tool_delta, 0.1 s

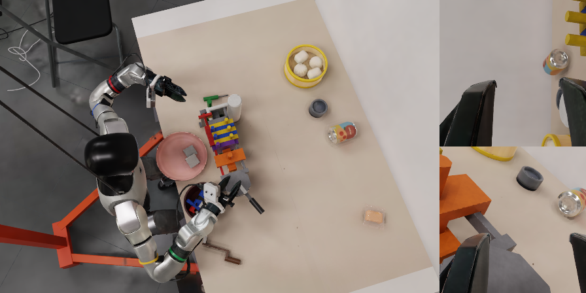R 45 1214 270, 57 16 81, 77 -45 -45, 38. L -124 1168 542, 88 9 -47, -16 98 -11, 31. Camera 1413, 0 95 30, 100 0 0

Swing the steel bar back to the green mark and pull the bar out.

R476529463484500463501 L500500500500500500499
